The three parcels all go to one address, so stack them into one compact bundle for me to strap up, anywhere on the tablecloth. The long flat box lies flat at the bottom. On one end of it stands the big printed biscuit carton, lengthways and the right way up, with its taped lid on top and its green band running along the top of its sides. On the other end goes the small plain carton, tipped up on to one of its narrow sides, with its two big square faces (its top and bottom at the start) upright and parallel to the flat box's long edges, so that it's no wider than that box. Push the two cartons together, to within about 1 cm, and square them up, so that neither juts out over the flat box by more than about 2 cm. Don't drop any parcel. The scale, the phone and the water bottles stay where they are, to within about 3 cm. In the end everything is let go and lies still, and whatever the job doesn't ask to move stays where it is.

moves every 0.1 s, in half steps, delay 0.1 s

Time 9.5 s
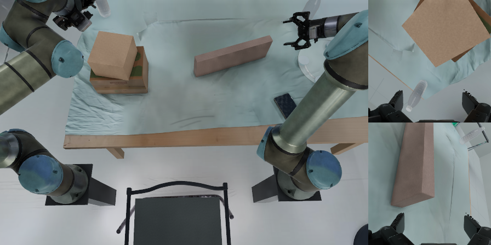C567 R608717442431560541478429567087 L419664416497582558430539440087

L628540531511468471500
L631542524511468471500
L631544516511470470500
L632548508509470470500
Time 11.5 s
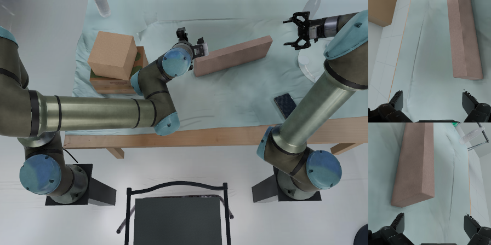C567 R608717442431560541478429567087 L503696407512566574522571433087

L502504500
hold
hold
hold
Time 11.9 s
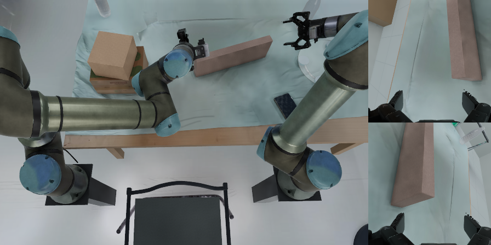C567 R608717442431560541478429567087 L503697407511567574522571433087

R500506500500500500460 L500512500500500500460
R498512502500500500460 L500524502500500500460
R498516502500500500460 L500534502500500500460
R496516503500500500460 L500534502500500500460
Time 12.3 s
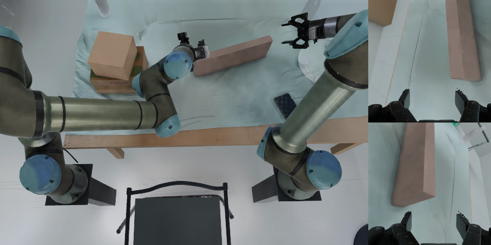C567 R608718442431560541478429567052 L504700407512566574522571433054

R498514500500500500460 L498528500500500500460
R498514500500500500461 L498528500500500500460
R498514500500500500477 L498530502500500500476
R498516500500500500493 L498536502500500500491
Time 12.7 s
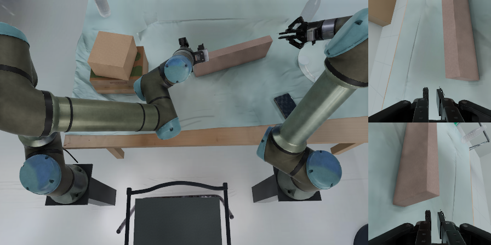C567 R607721442431560541478429567006 L504705407512566574522571433005

R496516501 L498536502
R496518501 L498536502
R496514501 L500528502
R498514500 L500528502
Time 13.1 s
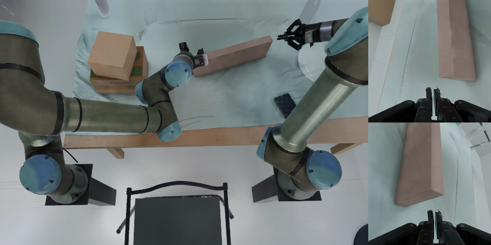C567 R607724442431560541478429567005 L504711408512566574522571433005

R498514500 L500530500
R496518501 L500536502
R496518501 L500536502
R496516501 L500534502
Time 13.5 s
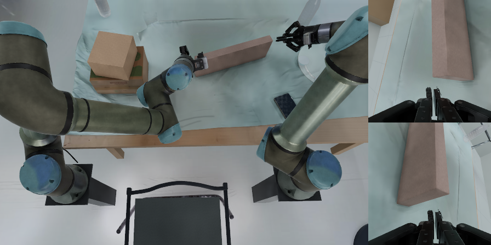C567 R606727442431560541478429567005 L504716408512566574522571433005

R496512501 L498528500
R496514501 L500528502
R496516499 L500532502
R494518499 L503536504
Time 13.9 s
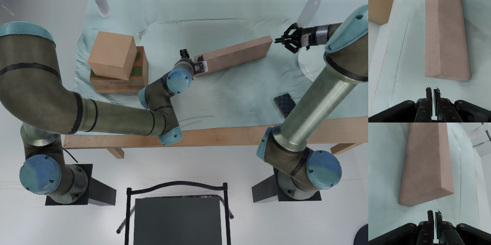C567 R606729443431560541478429567005 L504721408512566574522571433005

R494516499 L502534502
R494516501 L502534502
R496512499 L502528502
R494512499 L502526502
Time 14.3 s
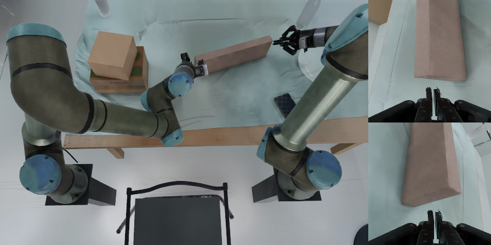C567 R604732442431560541478429567005 L505727409512566574522571433005

R493512497 L505524503
R491512498 L505524503
R493510497 L507520503
R494508499 L505518503
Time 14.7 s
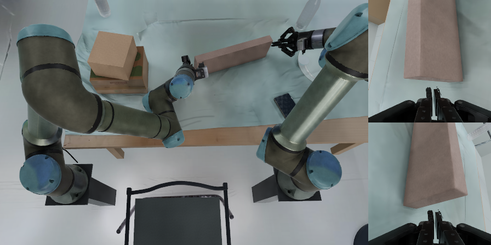C567 R603734442431560541478429567005 L506731409512566574522571433005

R494508499 L505516503
R494508499 L505516503
R496508499 L504514501
R498506498 L504510501
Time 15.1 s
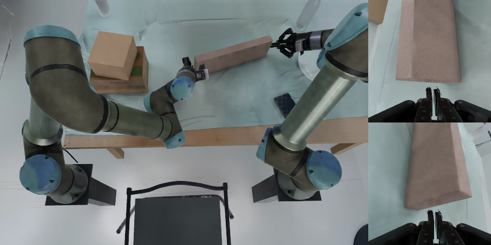C567 R602736442431560541478429567005 L506734409512566574522571433005

R494504499 L504506501
R491502498 L507506503
R491502498 L507506503
R493502497 L507506503
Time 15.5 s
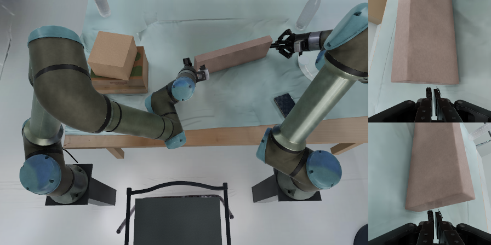C567 R601736441431560540478429567005 L507736410512566574522571433005

R494502499 L507504503
R494502499 L507504503
R496502499 L504504501
R496500499 L504502501
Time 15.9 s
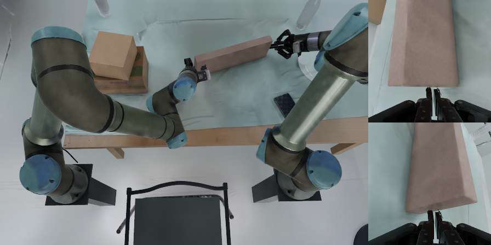C567 R600737441431560541478429567005 L508736410512566574522571433005

R495500497 L504500501
R493498497 L507500503
R494498499 L507502503
R494496501 L507500503
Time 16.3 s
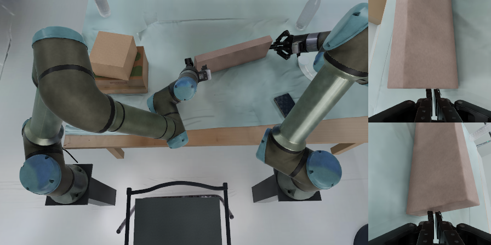C567 R599737441431560540478429567005 L509736410512566574522571433005

R496496499 L504500501
R495498497 L504500501
R493498497 L507500503
R494498499 L507500503
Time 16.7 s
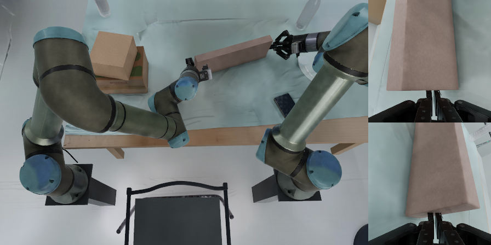C567 R599737441431560541478429567005 L510736411512566574522571433005

R491496498 L509500502
R491498498 L506498501
R493498497 L506498501
R493500497 L504498499
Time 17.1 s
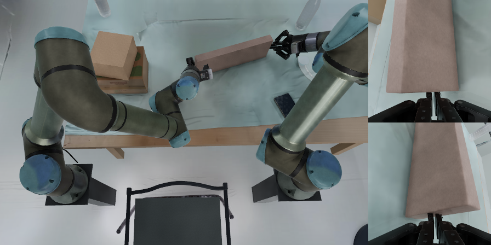C567 R598737441431560541478429567005 L510736411511566574522571433005

R493500497 L504498499
R493500497 L506498499
R493500497 L506498499
R493500497 L506498499
R493500497 L506498499
R493500497 L506498499
R493500497 L504498499
R493500497 L504498499
R493488497 L504488497
R493478495496500501494 L502478498498500498494
R488468492487500498514 L498466498489502496514
R486468488481502495500 L492464500482504493500
R486476488482502493500 L492470501482504491500
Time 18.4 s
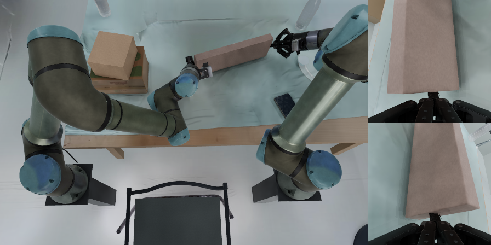C567 R598732440432563538477434571014 L509733411512571570522567429013

R486484488485502497491 L496478501486504492492
R491492494493500497486 L500488500493502495486
R493494497496500501487 L504490499498500498487
R498498498 L508492499
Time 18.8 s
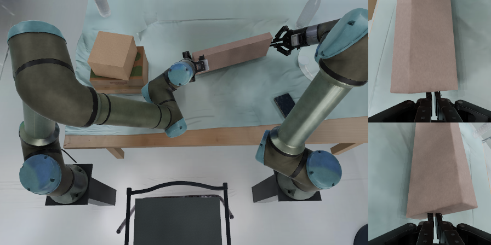C567 R597731439434567534477438575005 L508731411515574565523561424005

L504494499
L506494499
L506494499
L506494499
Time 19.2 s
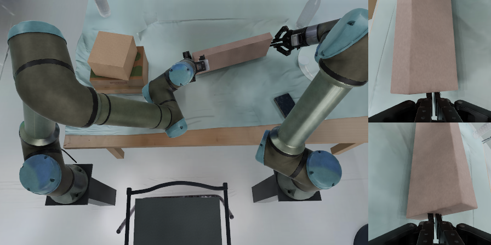C567 R597731438434567534477439575005 L507731411514574565523562425005

L506494499
R495496493489502496494 L498490500489504494494
R490492488478504494514 L490486500478506492514
R480490479466506490500 L480484502467508488500
R477492478461508489500 L478488500463508487500
R481494483474506493492 L488490502474506491492
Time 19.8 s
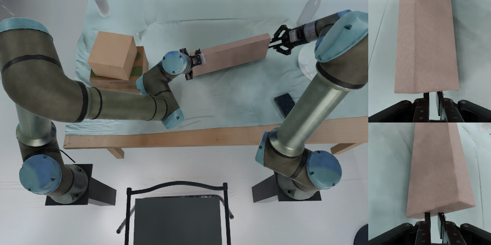C567 R594730435439576523477455586019 L504730411521584550522546414019

R483498483474506493486 L488492502472506491486
R482500481468506494487 L484494503468506492487
R480500481473504495500 L486492503474504491500
R483500483473504495500 L486494501474504493500
